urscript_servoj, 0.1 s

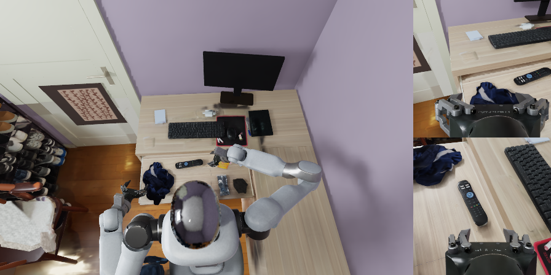R joints -1 37 -62 111 50 -41 -10, 447 -64 141, 31 47 -83, 92 -35 14, 65. L joints 129 -71 -75 -137 -28 31 31, 300 344 217, 78 -20 -59, -27 -96 -2, 102. Camera -112 -31 1473, 47 -2 -88, -6 -100 -1
servoj([-0.0194, 0.6435, -1.0790, 1.9318, 0.8720, -0.7237, -0.1781]) # right
rq_move(92) # right
servoj([2.2484, -1.2397, -1.3064, -2.3875, -0.4820, 0.5493, 0.5324]) # left
rq_move(0) # left

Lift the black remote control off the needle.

servoj([0.1082, 0.8332, -1.2046, 1.7948, 0.8374, -0.7243, -0.2946]) # right
rq_move(94) # right
